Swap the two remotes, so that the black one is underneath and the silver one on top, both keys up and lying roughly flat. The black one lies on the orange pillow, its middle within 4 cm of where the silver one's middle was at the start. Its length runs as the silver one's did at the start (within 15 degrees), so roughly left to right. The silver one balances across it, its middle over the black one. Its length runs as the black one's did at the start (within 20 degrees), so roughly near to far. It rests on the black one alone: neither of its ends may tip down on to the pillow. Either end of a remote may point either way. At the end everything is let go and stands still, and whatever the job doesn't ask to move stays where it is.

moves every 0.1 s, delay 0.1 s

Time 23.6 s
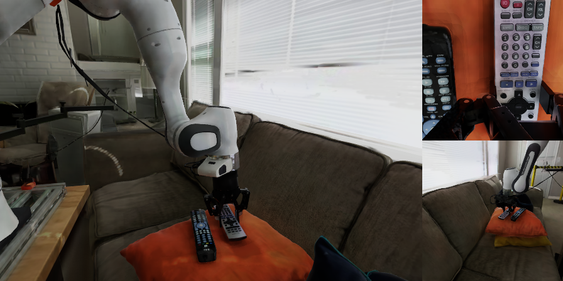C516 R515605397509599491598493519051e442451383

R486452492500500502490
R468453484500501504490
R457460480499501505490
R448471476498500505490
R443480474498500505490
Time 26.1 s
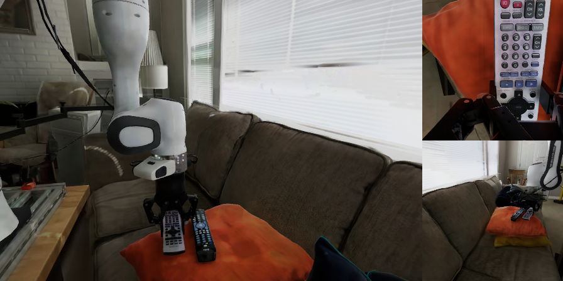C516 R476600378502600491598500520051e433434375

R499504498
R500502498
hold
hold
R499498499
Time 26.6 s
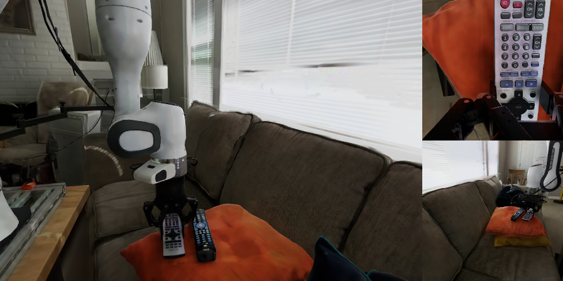C516 R476601377502600491598500520051e434436375

R499498499
R499498499
R499498499
R499498499
R498498499
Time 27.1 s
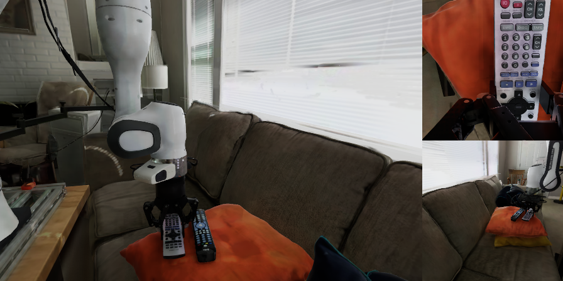C516 R476601377502600491598500520051e434436375

R498498500
R498498500
R498498500
R498498500
R498498500
R498498500
R498498500
R499498500
R499498500
R499498500
R499498500
R499498500
R499498500
R498498500
R498498499
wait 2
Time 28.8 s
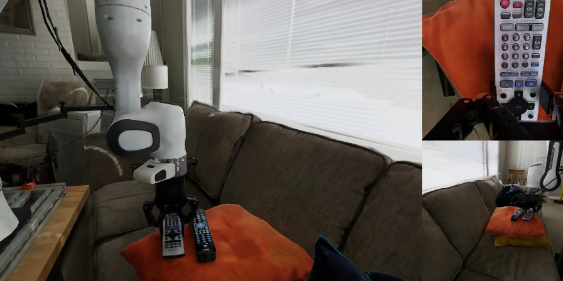C516 R476601377502600491598500519051e434435375

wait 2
R499502500500501501490
R498505500500502502490
R496507501500502502490
R495509501500503503490
R496512500500502503490
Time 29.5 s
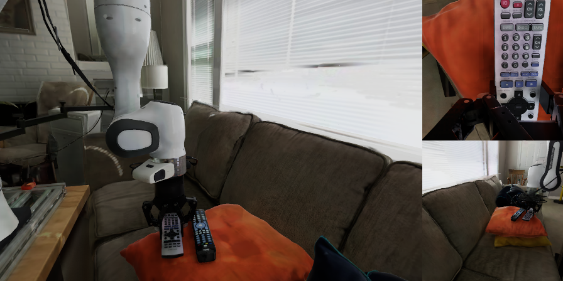C516 R475601377501600492598500519051e434435375

R497515499499502503490
R499516498499502503490
R500517499
R502518500
R503517501
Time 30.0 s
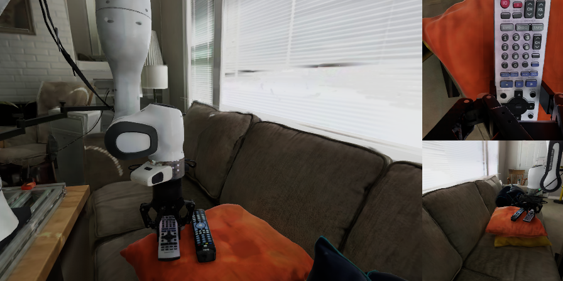C516 R473603377500600491598502518051e435437375

R504518501
R505519501
R505518501
R506519501
R506520501
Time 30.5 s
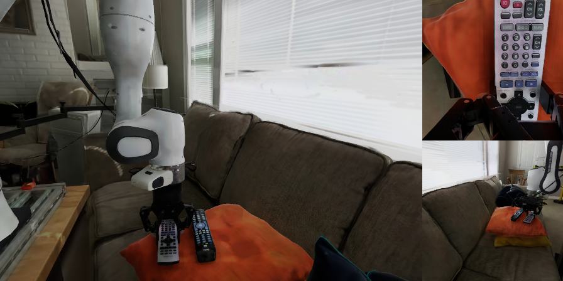C516 R473606377498600491598503518051e437439376

R506519502
R505519501
R500500500500500500490
R500500500
hold
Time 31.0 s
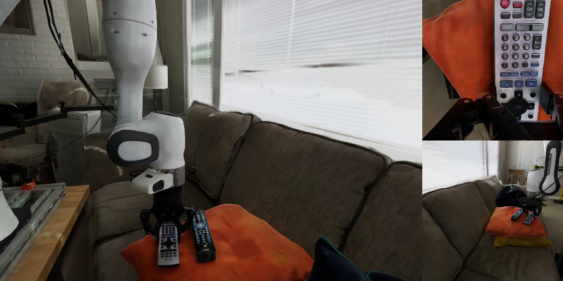C516 R473608377498600491598503518051e438440376

hold
R500501500500500500520
R500501500500500500520
R500501500500500500520
R500501500500500500514
R500501500500500500506
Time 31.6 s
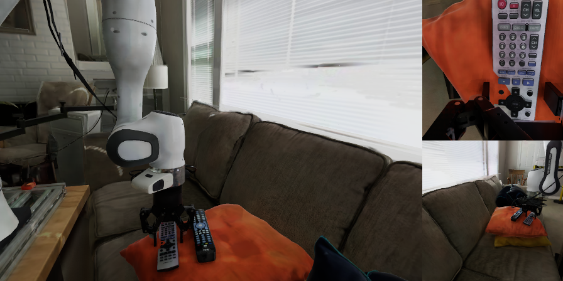C516 R473607377499600491598503518068e438440376

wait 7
R500495500
R500488500
R500472501
R499457501
R507443504501500499500
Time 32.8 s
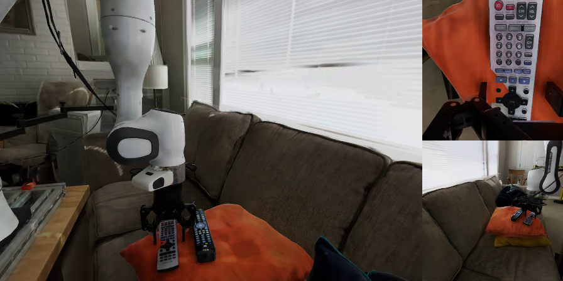C516 R474605377500600491598502518070e436438375

R514434507502500498500
R524448510502500498500
R530466510502500498500
R532483509502499499500
R529495505
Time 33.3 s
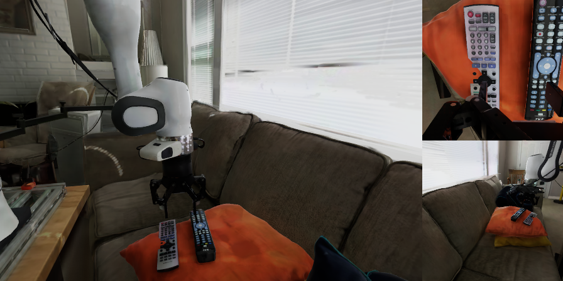C516 R482587382505600495598496518070e425427371

R526507503
R522514502
R518519503499500502500
R515521503
R514519503
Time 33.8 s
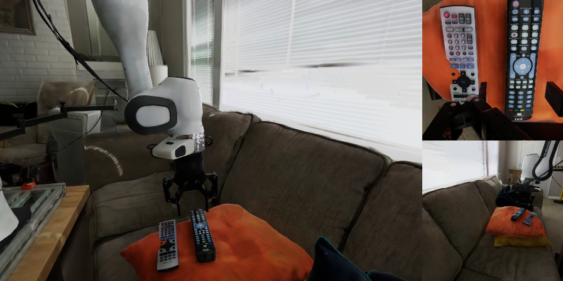C516 R489588383506600496598494518070e428428370

R512516503
R510515503
R508515502
R507515502
R507514501
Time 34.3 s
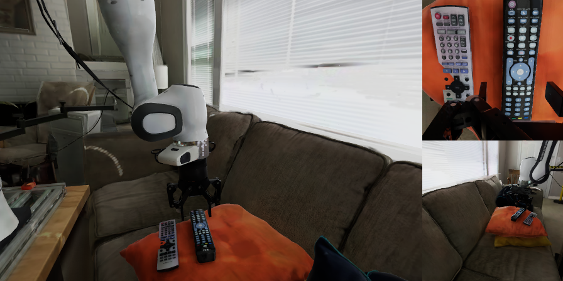C516 R491592384505600495598496518070e431432372

R507512501
R507509501
R507507501
R507506501
R506505501
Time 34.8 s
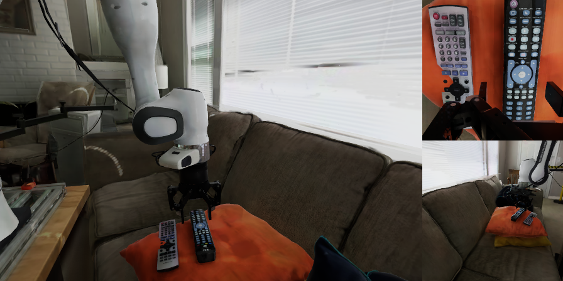C516 R491594384505600495598496518070e433433373

R506506501
R505505501
R505505501
R504504501
R504504501
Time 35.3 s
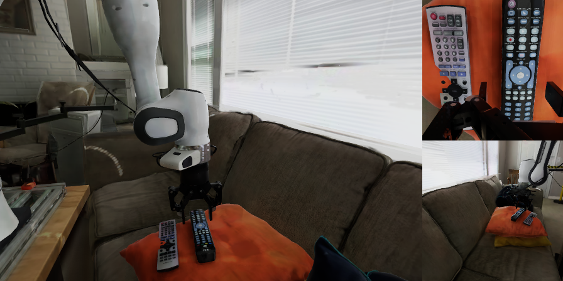C516 R492594384505600495598496518070e433434373

R504503500
R504503500
R504503500
R504503500
R504503501
R503503501
R502503501
R501502500
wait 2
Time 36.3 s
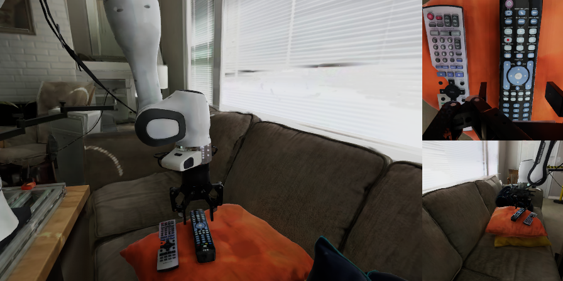C516 R493595384505600495598496518070e434435373

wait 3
R502508501
R504514502501500499500
R505521502
R506525501
R505523500
R505520500
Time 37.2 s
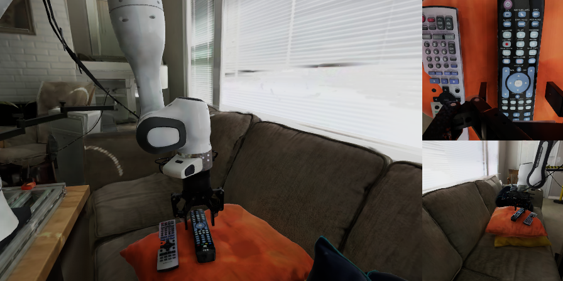C516 R494600384505600496598495518070e437438374

R503513501
R503508501
R502504501
R501501501
R501500500500500499460
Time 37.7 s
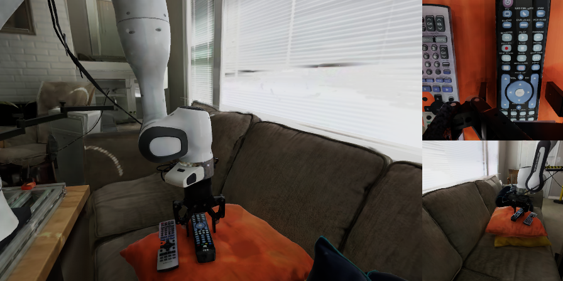C516 R494604384505600496598495518070e441442375

R500500500500500499460
R500500500500500500460
R499500500500500500460
R499500500500500500460
R499499500500500500460
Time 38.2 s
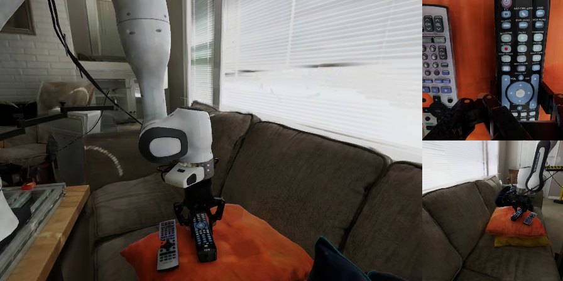C516 R495604384506600496598495518050e441442375

R499499500500499500460
hold
hold
hold
hold
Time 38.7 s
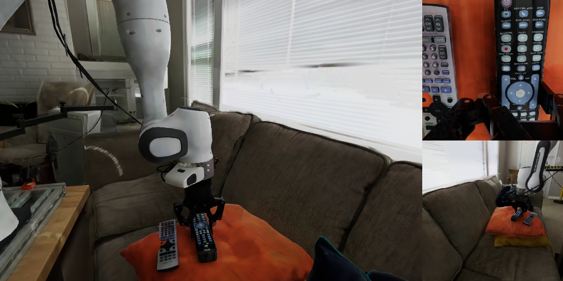C516 R495605384506600496598495518050e441442375

R499494500
R499488500
R502475502
R505461504
R515461511500500502490
R522466517499500504490
R526475521499500505490
R532485523499500505490
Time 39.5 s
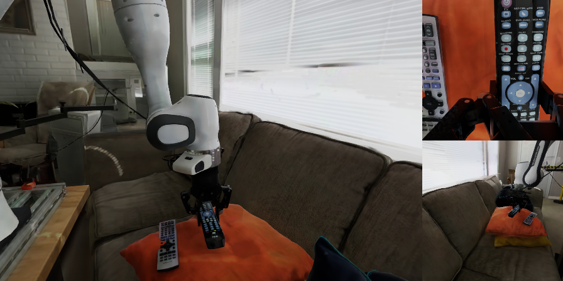C516 R500596389506600498598495519050e438438374

R533493522498500504490
R532498520498501504490
R525502514497501503490
R519510509497501503490
R514514505497501502490
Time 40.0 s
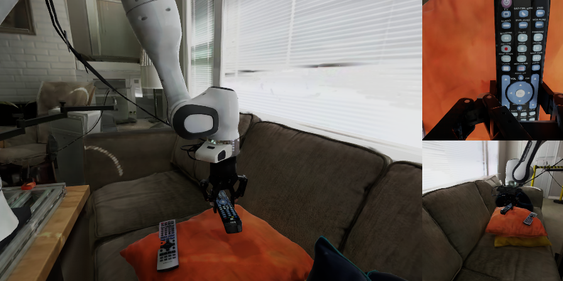C516 R511593397503600499598497520050e439440375

R510516503497502502490
R508514503497502502490
R507511503497502502490
R506508503498502502490
R504507502498502502490
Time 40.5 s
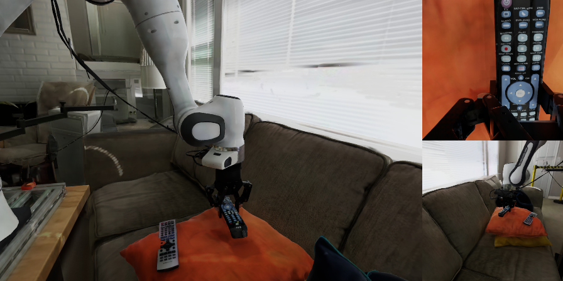C516 R514599399502600498598498521050e442446378

R502507501498502502490
R500507501498502502490
R500505500498503502490
R500503501499503502490
R500500501499503502490
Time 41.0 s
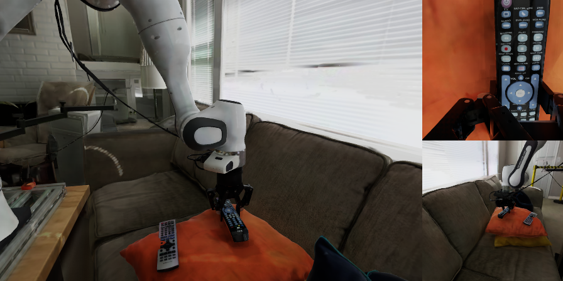C516 R515602399502600498598499521050e443448378

R500499501499503502490
R500498501499503502490
R499498501499503502490
R499498501499503502490
R499499501499503502490
R499499501499503502490
R499499501499503502490
R499498501499503502490
R499498501499503502490
R499498500
hold
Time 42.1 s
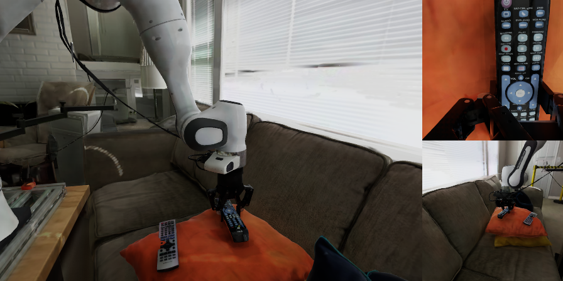C516 R515602399502600498598499520050e444449379

hold
hold
hold
hold
hold
hold
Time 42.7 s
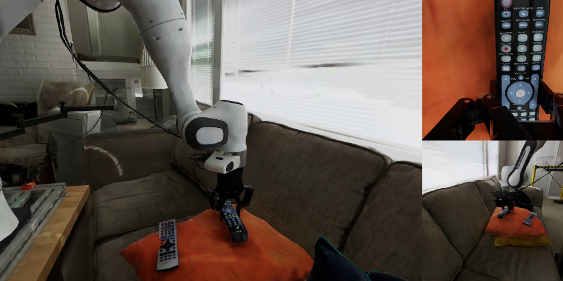C516 R515602399500600497598500519050e444449379

R500502499
R500505498499501500490
R500508498
R500510498
R501510498
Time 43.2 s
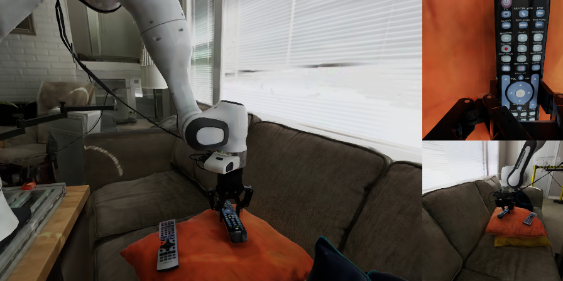C516 R515603399500600497598501517050e444449379

R502511499
R502511500
R503510500
R503511500
R502513500
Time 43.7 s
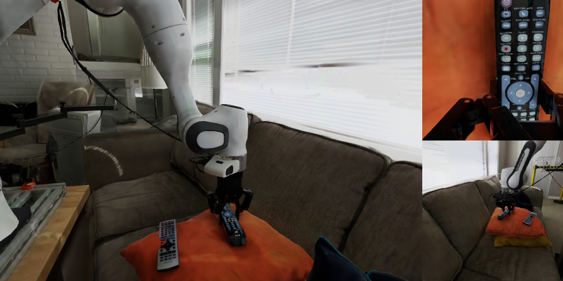C516 R514605399499600496599502517050e445451379

R502514500
R500500500500500500490
hold
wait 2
R500500500500500500521
R500500500500500500521
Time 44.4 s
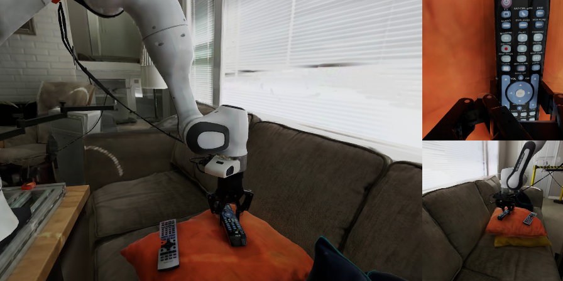C516 R515605399499600496599502517050e445451380

R499500500500500500521
R499500500500500500515
R499501500500500500507
hold
hold
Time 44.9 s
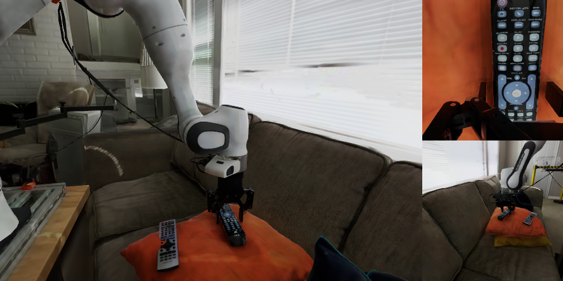C516 R515605399499600496599502517070e444451379

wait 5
R499490500
R499480500
R493460497
R485443494500500499500
R470449487
R456461480500499498500
R447477474500499498500
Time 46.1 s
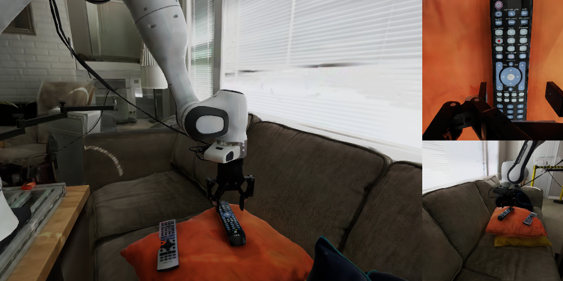C516 R515595399500600497599500517070e440444378

R457487478500499497500
R459491478500499496500
R460492478501498495500
R456492476501498494500
R464491481501498495500
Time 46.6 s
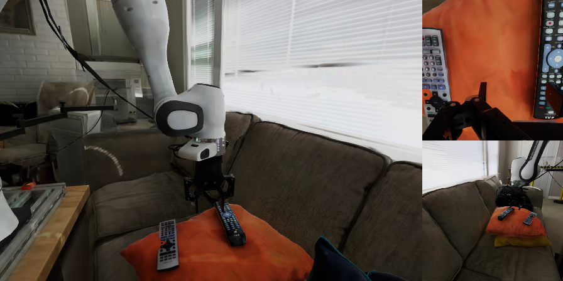C516 R499592391502600496599499517070e433435375

R462490482501498495500
R461489483502498495500
R457489480502498494500
R465490485502497495500
R467494486502497496500
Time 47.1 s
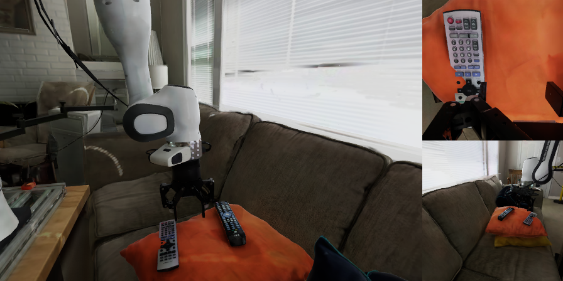C516 R485592383506600496599495516070e430431373

R471497488502497496500
R473500489502497497500
R476500489502497497500
R481500490502497497500
R488498493502497497500
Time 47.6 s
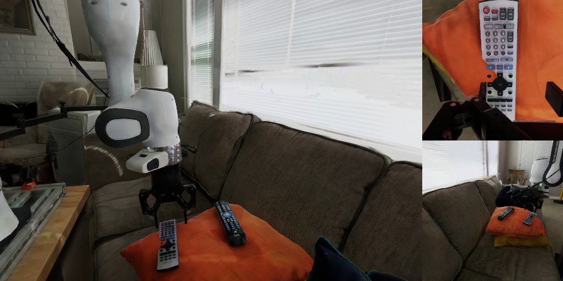C516 R475593378507600496598493516070e429430371

R493500496502497497500
R497503499501497497500
R499505500501497498500
R499508500501497498500
R500509500501497498500
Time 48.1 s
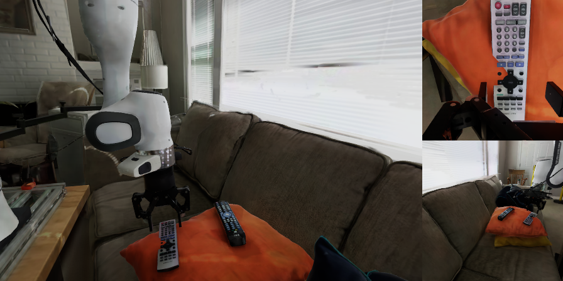C516 R472595376508600496598493516070e431430370

R502509500501497498500
R503506501501497498500
R504504503501497498500
R505501503502497497500
R505500504502497497500
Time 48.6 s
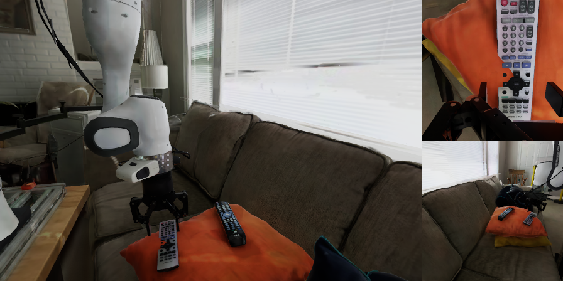C516 R471597376508600496598493516070e433432371

R505500503502497498500
R504499503501497498500
R504499503501497498500
R504499503501497498500
R504499503501497498500
R504499503501497498500
R504499503501497498500
R504499503501497498500
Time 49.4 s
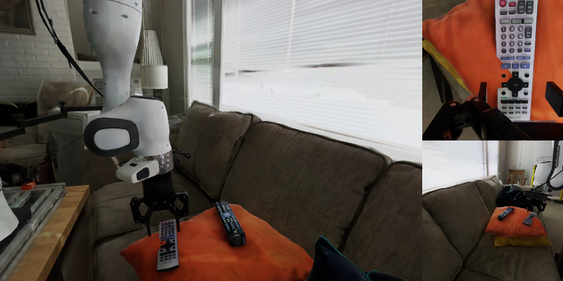C516 R471597376508600496598492516070e433433371

R503499502501497498500
R502500501
hold
hold
hold
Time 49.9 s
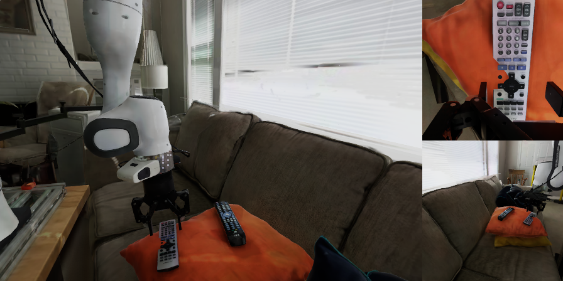C516 R472597377510599497598491518070e434433371

R500508500501499498500
R501515500501499497500
R501524499501499496500
R501530499501498496500
R502529500501498497500
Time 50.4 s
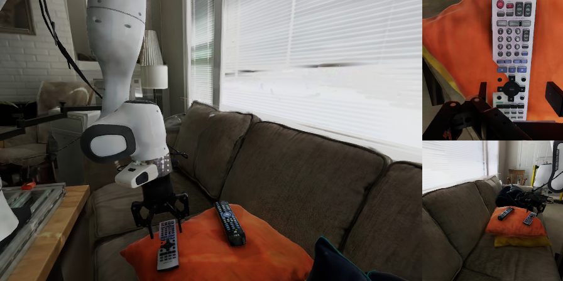C516 R472599377513599498597488519070e436436371

R503526501
R504518501
R504512502
R504506503
R503503503
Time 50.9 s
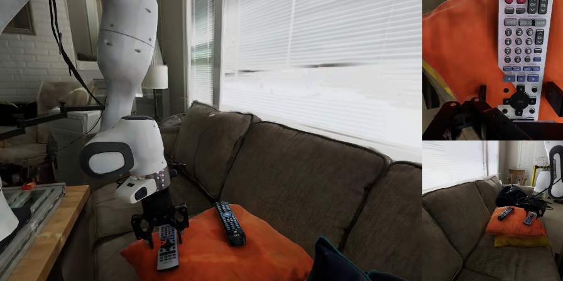C516 R472608376515599499597485520070e444445373

R502501503501499500460
R501500502501499500460
R501500502501499500460
R500500501501499500460
R500500501501499500460
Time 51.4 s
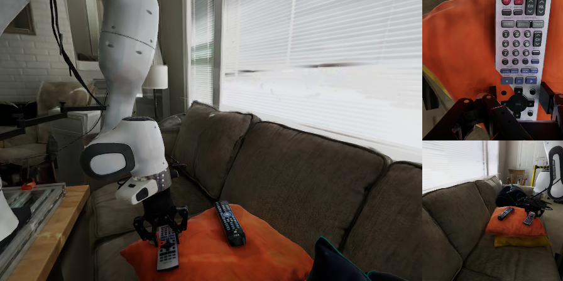C516 R473608376516599499597485520051e444445373

R500500501501499500460
R500500501501499500460
hold
hold
hold
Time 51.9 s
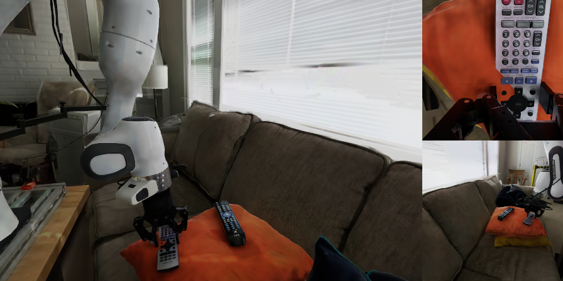C516 R473608376515599499597485520050e445446373

hold
R500494501
R500487501
R500472501500499500490
R500457501500498500490
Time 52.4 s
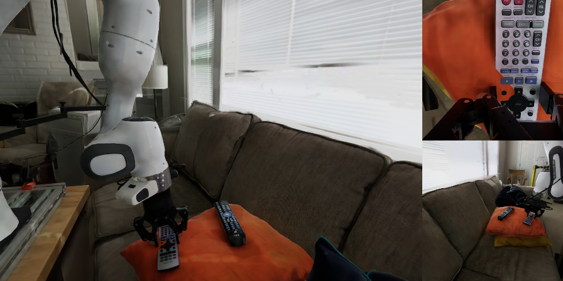C516 R473608376516599500597485520050e444444372

R499445500499491501490
R496438499497485503490
R500443501496480504490
R504451505496477504490
R509465509497475505490
